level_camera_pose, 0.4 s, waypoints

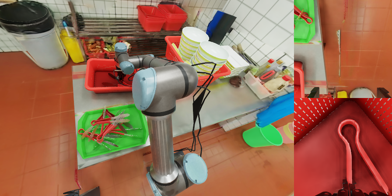R -81 749 631, 0 100 0, -49 0 -87, 4. L -437 341 159, -15 88 45, -94 1 -34, 87. Camera 776, 14 83 54, 99 -17 0
R480687408500600500451500413004 L391585290485588545406501466087

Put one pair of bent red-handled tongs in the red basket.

R480688408500600500451500413033
